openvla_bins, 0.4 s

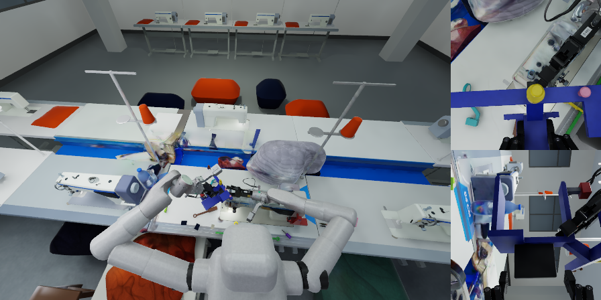R 20 234 974, -98 -13 14, -3 -63 -77, 70. L -58 219 920, 50 26 83, 56 63 -54, 26. Camera 1210, -1 -64 -77

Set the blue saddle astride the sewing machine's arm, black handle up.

122 127 129 128 128 128 255 128 128 128 128 128 128 49
